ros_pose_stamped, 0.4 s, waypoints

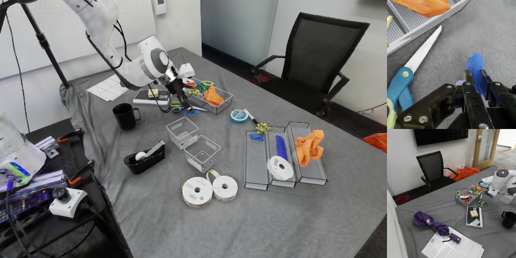R 657 -85 55, 31 -35 -89, -43 -88 19, 16. Camera 266 -730 624, 39 63 -68, 82 -57 -5
pose: {position: {x: 0.6566, y: -0.0853, z: 0.0552}, orientation: {x: 0.950, y: -0.200, z: 0.193, w: 0.141}}
gripper: {position: 0.0156}

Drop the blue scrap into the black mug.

pose: {position: {x: 0.5321, y: -0.0240, z: 0.1425}, orientation: {x: 0.966, y: -0.248, z: -0.048, w: 0.057}}
gripper: {position: 0.0001}
